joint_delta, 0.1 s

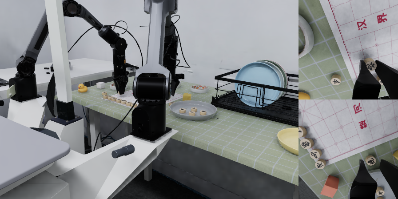R joints 25 121 -80 1 48 -35, 374 -129 53, 4 5 -100, 84 -54 1, 38. L joints -24 122 -77 -1 48 -2, 353 118 30, -1 -1 -100, -46 -89 1, 23. Camera -567 -676 372, 79 54 -30, 57 -82 0

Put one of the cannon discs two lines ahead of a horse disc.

R484537439480552500501 L502499514506482496489
